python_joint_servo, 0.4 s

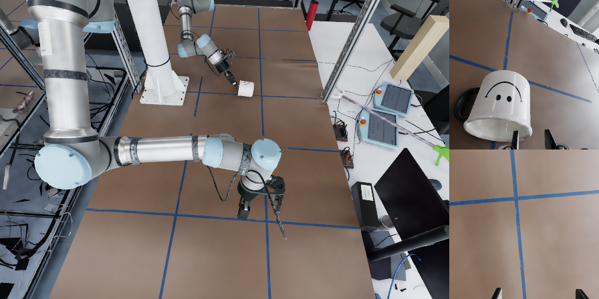R joints 89 -89 95 -104 131 2, 466 -824 219, -14 -7 -99, -10 -99 8, 87. L joints -14 -128 -86 -132 -62 -86, 435 -31 90, 64 -36 -68, 1 -88 47, 36. Camera 417 -1131 1001, -2 57 -82, 100 6 1
right.servo_j([1.545, -1.547, 1.652, -1.817, 2.278, 0.031])
right.gripper.move(0.087)
left.servo_j([-0.239, -2.234, -1.500, -2.305, -1.075, -1.507])
left.gripper.move(0.036)

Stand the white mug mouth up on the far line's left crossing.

left.servo_j([-0.262, -2.285, -1.386, -2.370, -1.096, -1.499])
